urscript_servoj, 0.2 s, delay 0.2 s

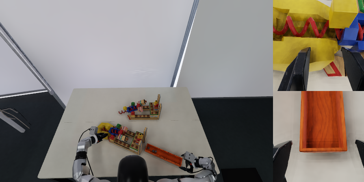R joints -29 -92 88 39 82 -51 70, 175 -318 43, 29 64 -71, 90 -43 -2, 74. L joints -46 58 -23 35 -62 43 -39, 379 213 62, 61 -57 -56, -35 -82 45, 38. Camera -64 -9 1015, 67 -3 -74, -4 -100 0
servoj([-0.5121, -1.6073, 1.5441, 0.6762, 1.4241, -0.8900, 1.2200]) # right
rq_move(28) # right
servoj([-0.8008, 1.0082, -0.3981, 0.6123, -1.0772, 0.7468, -0.6788]) # left
rq_move(138) # left

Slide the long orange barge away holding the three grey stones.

servoj([-0.6278, -1.7493, 1.4785, 0.6541, 1.4958, -0.7506, 1.4287]) # right
servoj([-0.7389, 1.2389, -0.2713, 0.4157, -1.2342, 0.8872, -0.7031]) # left
rq_move(136) # left
